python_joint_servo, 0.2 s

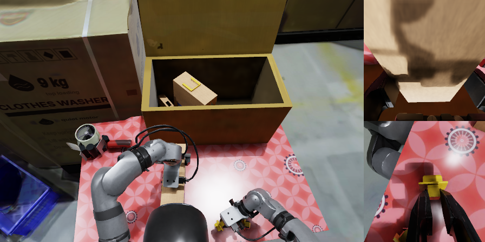R joints -22 -70 43 -6 10 -19 67, 138 -147 20, -29 54 -79, 88 48 0, 16. L joints -132 36 -123 12 -4 -34 -48, 318 31 157, 26 -2 -96, 7 100 0, 79. Camera 3 0 899, 55 1 -83, 0 -100 0
right.servo_j([-0.392, -1.227, 0.750, -0.112, 0.178, -0.326, 1.168])
right.gripper.move(0.016)
left.servo_j([-2.308, 0.636, -2.145, 0.204, -0.071, -0.599, -0.832])
left.gripper.move(0.079)

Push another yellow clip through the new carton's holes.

right.servo_j([-0.390, -1.268, 0.737, -0.165, 0.215, -0.297, 1.177])
right.gripper.move(0.000)
left.servo_j([-2.341, 0.651, -2.141, 0.203, -0.100, -0.627, -0.853])
left.gripper.move(0.080)
